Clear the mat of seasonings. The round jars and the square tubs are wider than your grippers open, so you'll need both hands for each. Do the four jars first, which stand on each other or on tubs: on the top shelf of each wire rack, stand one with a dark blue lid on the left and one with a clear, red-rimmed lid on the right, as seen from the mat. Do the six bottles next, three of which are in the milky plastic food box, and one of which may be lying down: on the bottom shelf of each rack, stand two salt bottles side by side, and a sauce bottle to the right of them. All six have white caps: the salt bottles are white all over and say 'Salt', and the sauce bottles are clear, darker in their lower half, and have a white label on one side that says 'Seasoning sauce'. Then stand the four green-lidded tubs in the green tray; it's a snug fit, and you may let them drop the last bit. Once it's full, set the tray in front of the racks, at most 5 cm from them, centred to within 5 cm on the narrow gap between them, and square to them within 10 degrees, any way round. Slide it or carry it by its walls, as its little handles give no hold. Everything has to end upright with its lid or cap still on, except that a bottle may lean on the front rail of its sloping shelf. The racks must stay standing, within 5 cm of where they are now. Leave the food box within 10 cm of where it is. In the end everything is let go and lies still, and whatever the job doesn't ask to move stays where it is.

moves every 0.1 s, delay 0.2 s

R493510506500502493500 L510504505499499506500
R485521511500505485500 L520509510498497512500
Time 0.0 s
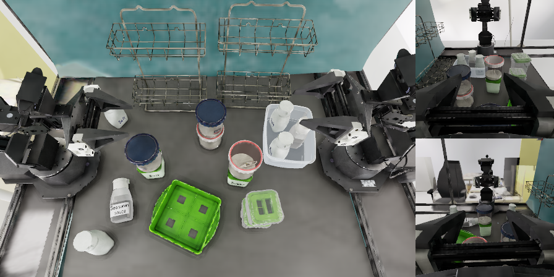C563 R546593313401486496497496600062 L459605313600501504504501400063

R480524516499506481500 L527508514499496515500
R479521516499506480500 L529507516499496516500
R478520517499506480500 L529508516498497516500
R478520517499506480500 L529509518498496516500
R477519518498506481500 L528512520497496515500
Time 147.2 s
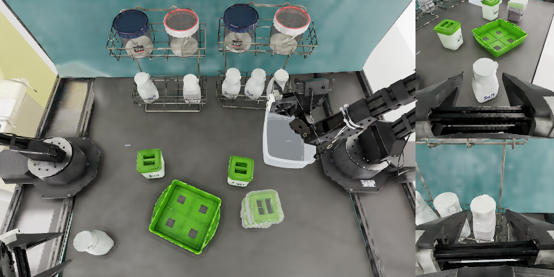C563 R560636365483515597598497518058 L420643253581533549551502414059

R495495476491482497500
R494494475492481496500
R493494473492481495495
R493494472491481495495
R491492470491481495494
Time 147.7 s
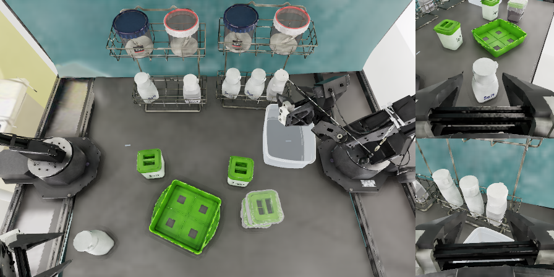C563 R558634354460529587591497542058 L420643253581533549551502414059

R490489468492481496500
R490488464492480496500
R490488462492480495500
R490488459493482495494
R490488457493483495494
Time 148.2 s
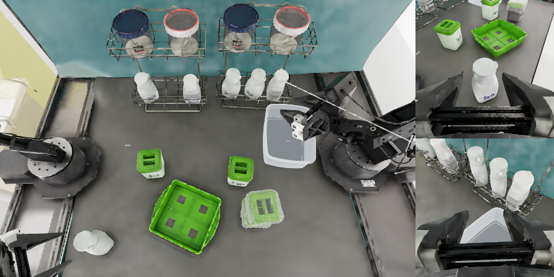C563 R557632339440545567573497568052 L420643252581533549551502414059

R492489469496488497500
R493490469497489497500
R492490465497489496500
R491490458497487495500
R491490457498486494493
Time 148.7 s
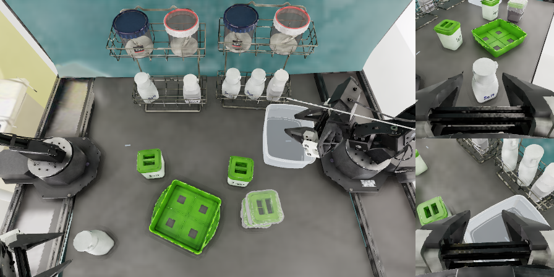C563 R555631324432555547556499583047 L420643252581533549551502414059

R490490457498486494493
R490490462497488495500
R489490461497487495500
R488489458497485494500
R489490466498487496500
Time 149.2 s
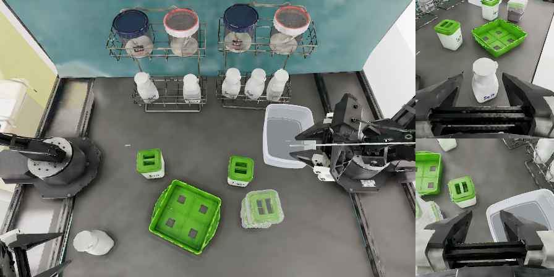C563 R553630305430565529536498593040 L420643252581533549551502414059

R489489465497486495494
R488487461497484494494 L500499501
R489488471497489497500
R489489473497490497500
R489489473498488497500 L500498500
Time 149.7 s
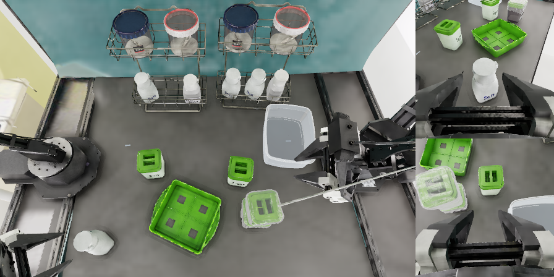C563 R552629292433573513516498599035 L420643252581533549551502414059

R489487473498488497500 L500498500499500500500
R490489482498493498500
R490489485499495499494
R489489487499495499494 L500498499
R489489487499494500500
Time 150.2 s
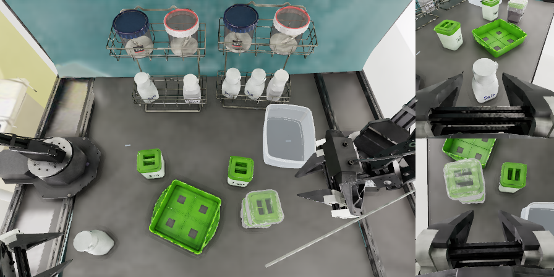C563 R551627282438578501500499600034 L420643253581533549551502414059

R490489489499495500500
R489489490499496500500 L500499500
R490489490499497500500
R490489491499497500500 L500499500
R490489492498497501500
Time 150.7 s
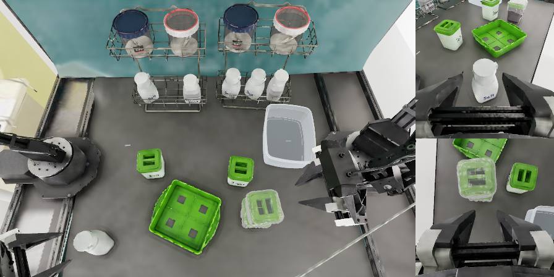C563 R550627277442581495491499600030 L420643253581533549551501414059

R490490495
R490490497
R490490499
R490490499
R490491499
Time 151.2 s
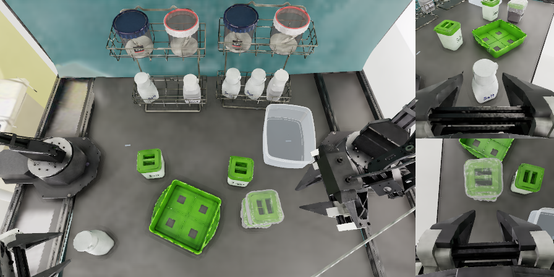C563 R550626275443582493487500599030 L420643253581533549551501414059

R490491499
R493493499
R496495500
R498498500
R498499501
hold
